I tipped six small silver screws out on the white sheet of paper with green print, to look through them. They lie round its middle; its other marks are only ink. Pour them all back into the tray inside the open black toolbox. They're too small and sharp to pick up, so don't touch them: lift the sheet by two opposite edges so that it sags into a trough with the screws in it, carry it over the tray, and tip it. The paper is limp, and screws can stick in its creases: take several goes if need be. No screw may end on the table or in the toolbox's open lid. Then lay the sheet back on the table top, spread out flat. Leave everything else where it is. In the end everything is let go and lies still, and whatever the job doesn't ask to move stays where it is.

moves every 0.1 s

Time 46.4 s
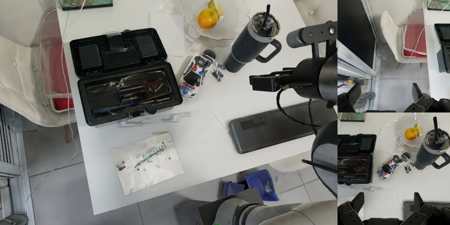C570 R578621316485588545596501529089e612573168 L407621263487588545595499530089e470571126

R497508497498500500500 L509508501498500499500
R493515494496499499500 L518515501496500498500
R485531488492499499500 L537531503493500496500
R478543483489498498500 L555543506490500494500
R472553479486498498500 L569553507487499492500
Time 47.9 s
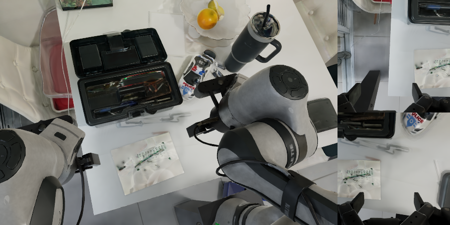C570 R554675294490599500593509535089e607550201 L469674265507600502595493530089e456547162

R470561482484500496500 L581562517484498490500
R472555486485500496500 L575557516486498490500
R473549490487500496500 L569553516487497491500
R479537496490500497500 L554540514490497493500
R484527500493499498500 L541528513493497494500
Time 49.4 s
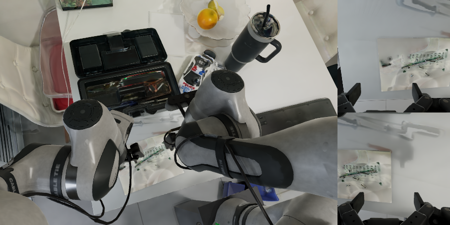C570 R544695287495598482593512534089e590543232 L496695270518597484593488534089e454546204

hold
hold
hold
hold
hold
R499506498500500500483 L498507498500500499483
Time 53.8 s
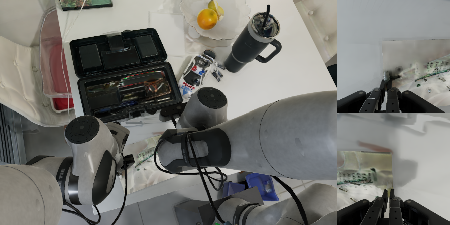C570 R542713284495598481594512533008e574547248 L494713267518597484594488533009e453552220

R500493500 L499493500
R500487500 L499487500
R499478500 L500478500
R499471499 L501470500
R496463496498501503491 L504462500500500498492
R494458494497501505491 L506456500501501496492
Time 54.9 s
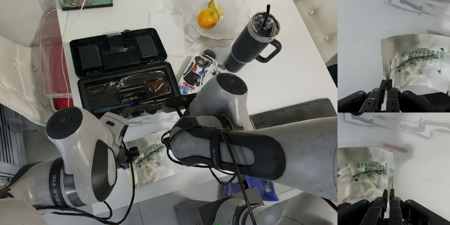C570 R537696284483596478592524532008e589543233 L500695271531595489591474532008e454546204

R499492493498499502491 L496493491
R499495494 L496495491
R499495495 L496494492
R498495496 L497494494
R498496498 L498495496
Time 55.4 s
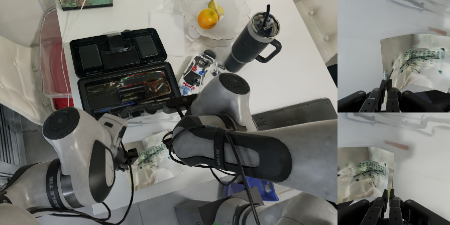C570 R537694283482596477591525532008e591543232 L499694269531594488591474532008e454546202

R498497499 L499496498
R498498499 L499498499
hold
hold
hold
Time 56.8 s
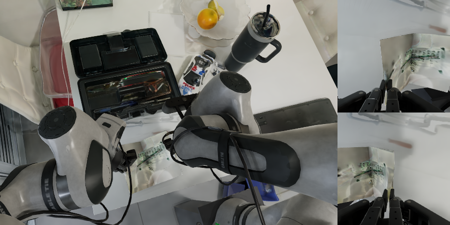C570 R536691282481595476591526532008e593543229 L498691268531594486591474532008e454545197

R476446506499502500491 L475446510500503500492
R471440515498502500491 L467440517500503499492
R469439521497503499491 L462439521499504499492
R467446529495502499491 L458445528498505498492
R465453535494501499491 L456452534498505497492
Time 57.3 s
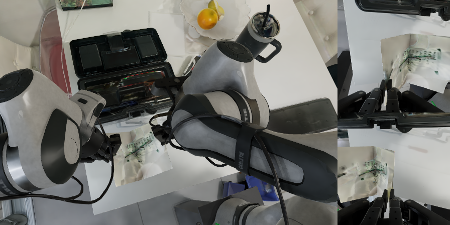C570 R524670286478594473591530529008e599543223 L487670274534592483591472531008e453543186

R467467539493500499491 L458465537497505496492
R468479542492499499491 L461476539497505495492
R471489540492499500491 L466485538496505495492
R471495541489499501491 L469492540494506494492
R469497542487498502491 L469496542492506493492
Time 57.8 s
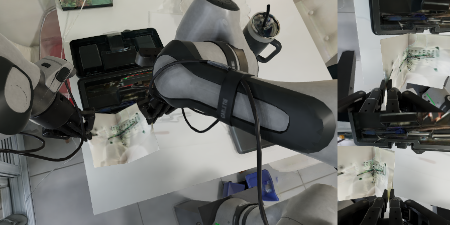C570 R513660298476591467591533526008e590543233 L474660286541589479589466530008e449544194

R473499539488497502491 L473500538492505493492
R475501541484496502491 L474503540489505492492
R476502542481496501491 L474504541486505490492
R478503543477497500491 L476505541482504490492
R479506543475497500491 L477508541479503490492
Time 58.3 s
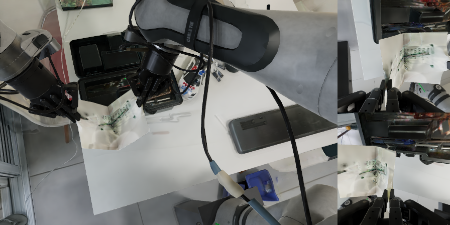C570 R507658308476582448590539520008e577548250 L467657297551579465585459533008e440550213

R481509541474498498491 L480512539477502491492
R483511539473498497491 L483514537475501492492
R484511537473499496491 L485515535474501493492
R485510536473500495491 L486514534473501495492
R486509534475500495491 L486514532475501496492
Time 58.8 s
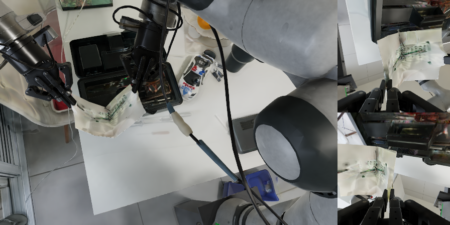C570 R504659317479563425592539508008e564563273 L464657306561557445579458544008e429566237

R486508531478500495491 L486514530478501497492
R487507528481500496491 L487514526481501498492
R489506522487500497491 L490513521487501500492
R490504520488501498491 L493512519489500501492
R491502518489501498491 L496510518489500501492
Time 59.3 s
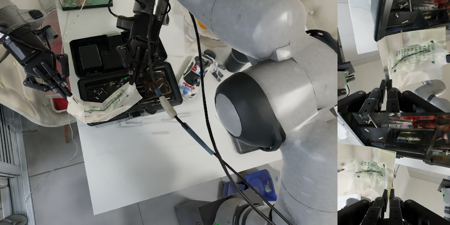C570 R502661323482548414593535501008e559579288 L460659311563542435578463551008e424585251

R491501518488501498491 L497508517488500500492
R492503518488501498491 L498509518488500500492
R493505518488501499491 L499512517489499500492
R494506515491501499491 L500514515492499501492
R495505512494501500491 L502514512495500502492
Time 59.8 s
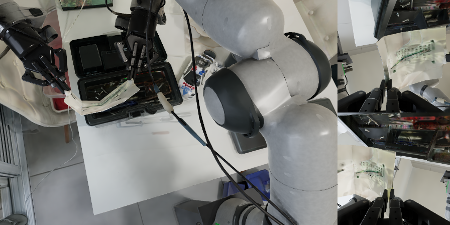C570 R500661326483539410595532497008e558590294 L459659314565532431576466555008e422597256

R496503510496501501491 L502512509497500503492
R496500508497501501491 L503509507498500503492
R496499507 L503508505498500504492
R497500506497502501491 L503508504498500504492
R498502506 L503508503498500503492
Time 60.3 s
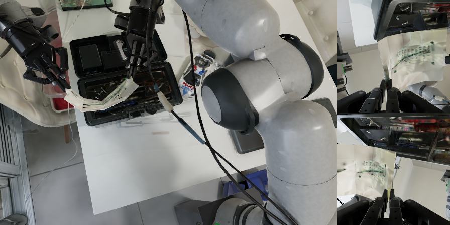C570 R500661328483537409594532496008e559593296 L459660316564532431576468556008e423601258

R499502504 L502508502
R499501503 L500506501
L498503500
R498499499 L497500500
R499498499 L497499500
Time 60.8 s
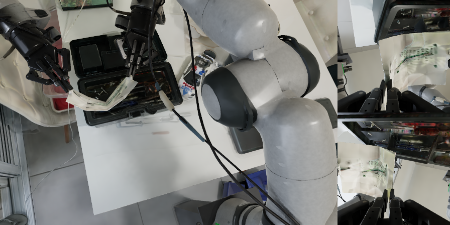C570 R499661329482536408594533494008e560596298 L460662317564532430577469556008e423603259

L499498500
hold
hold
R501500498
R501500498
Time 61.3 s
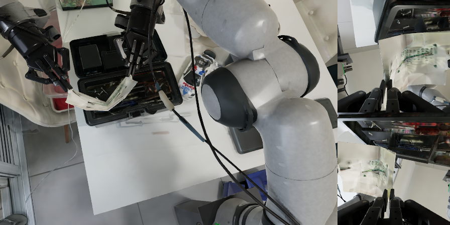C570 R499661329482536408594533494008e559596298 L460661317564532430577469556008e423603259

R501500498
R501500498
R501500498
R501500498
R501500498
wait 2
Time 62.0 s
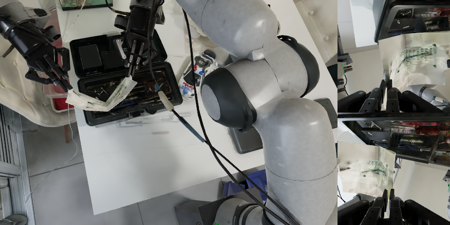C570 R499661329482536408594533494008e559596298 L460661317564532430577469556008e423603259

hold
hold
hold
hold
hold
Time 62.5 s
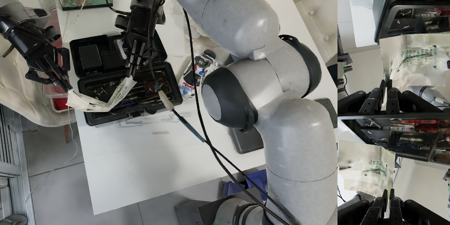C570 R500661328482536408594533494008e559595297 L460661317564532430577469556008e423603259

R500502501
R499502501
R499502501
R499502501
R500502501
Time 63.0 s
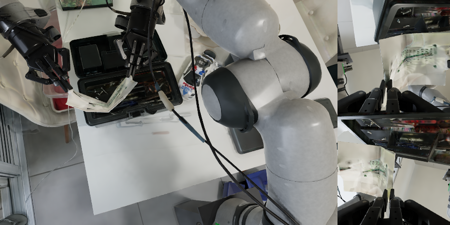C570 R499661328482536408594533494008e559595297 L460661316564532430577469556008e423603259

R500502501
hold
hold
hold
hold
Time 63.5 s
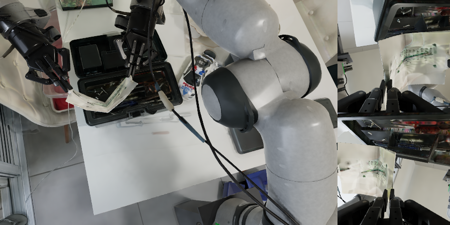C570 R499661328482536409594533494008e559595297 L460661316564532430577470556008e424602258

hold
hold
R506494489506499499491 L505494489505501503492
R512487477512498498491 L511488477510501507492
R514481470514498498491 L513484470512502508492
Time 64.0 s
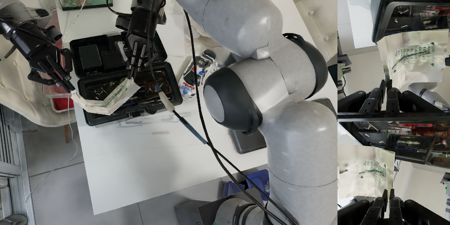C570 R501662327483542411595532498008e559589294 L462660315564536432577469556008e424596256

R519478460515498498491 L516484459513503511492
R523481454515499498491 L518489451513504512492
R526488453513500498491 L520496450512504511492
R529495450512500498491 L522504448512503511492
R531501450512500499491 L523509449511503510492
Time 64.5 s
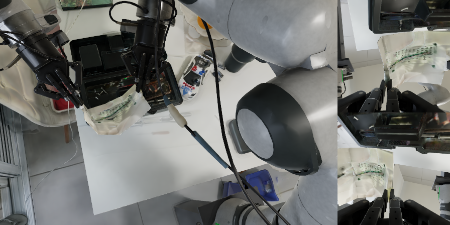C570 R507657316488557419595529506008e562567278 L469655304558550436581470550008e430571243

R532505450512499499491 L524512449511503510492
R523503462508500499491 L516510462509503508492
R522507464509500500491 L517513465511503508492
R523512467512500500491 L519517468513502508492
R524515467513499500491 L521519468513502509492
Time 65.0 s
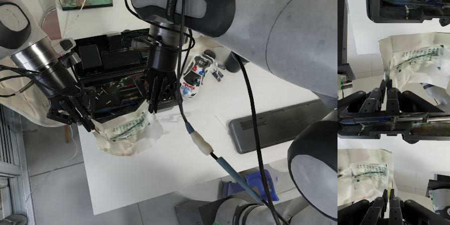C570 R517662302490568428596526512008e570553262 L478660289551563442585474546008e438556227

R525520467515499501491 L523525469515502509492
R524524469516499502491 L524529472516502509492
R523526473516499503491 L523530475517502508492
R523529474517499503491 L523532478517502508492
R523531476517499503491 L524533480518501507492
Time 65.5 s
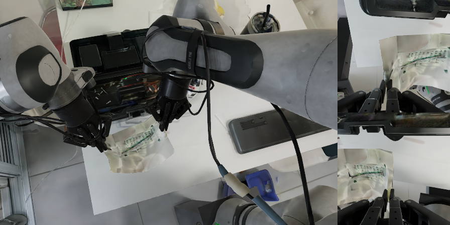C570 R526673293491581442595525520008e579546248 L485673279542578453588477541008e445549214

R521531477517499503491 L524532482518501507492
R520532479517499503491 L523533483518501507492
R519534482518499503491 L522534485518501507492
R518534485517499503491 L521534487517501507492
R517536488516499502491 L519536491516501507492
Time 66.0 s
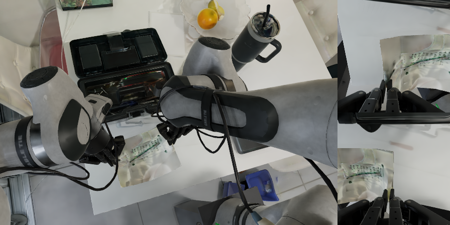C570 R534689287489592461593523528008e585544240 L491688271533590470591479536008e450546206

R515537492516500502491 L517538494515501507492
R512536495514500502491 L515537497513500506492
R505523497509501502491 L514524501509500504492
R503521499506501501491 L514523503505499503492
R500520503505502500491 L514521506504499503492
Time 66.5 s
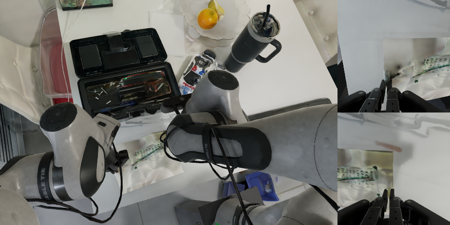C570 R539700285489596476592519534008e584544239 L491700268525595482593482532008e453547207

R499522504504502499491 L514522507503498503492
R500522503503502498491 L513522506502499503492
R500519502502502498491 L513518506501499503492
R499517503501502498491 L511516507
R499514503501502498491 L510514507500499503492
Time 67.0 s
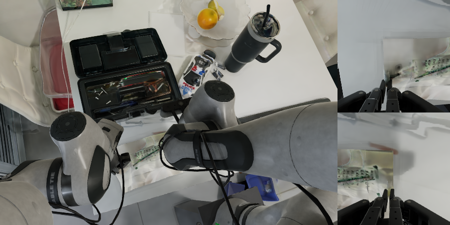C570 R540706285491598480592515535008e580545242 L492706267522596485593484532008e453549212

R500514504501502498491 L509513507
R500514504500502498491 L508513507499500503492
R500514504500503497491 L507514507
R500513505500503497491 L507514508499499502492
R500511506500504498491 L507512508
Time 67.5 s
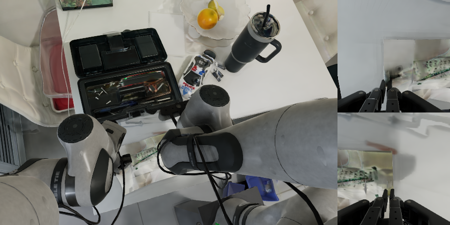C570 R541709284494598481592513537008e577546245 L492709267519597485594487532008e454550215

R500508507500504499491 L506509508
R499507507499505499491 L506507508
R499505507499505499491 L506505508
R499505507499505499491 L506505508
R499505506499505499491 L506505508
